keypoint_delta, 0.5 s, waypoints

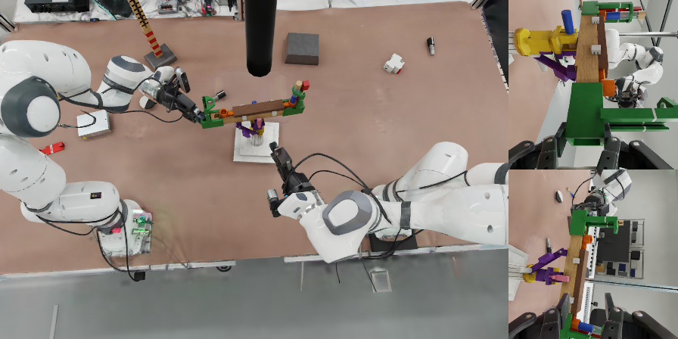R 58 779 295, -41 25 88, -15 -97 20, 44. L -176 872 442, 83 7 -56, 7 -100 -1, 43. Camera 1164, 0 96 29, 100 0 0

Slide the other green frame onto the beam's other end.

R499500500503504499501496501 L506501500499538501505460501
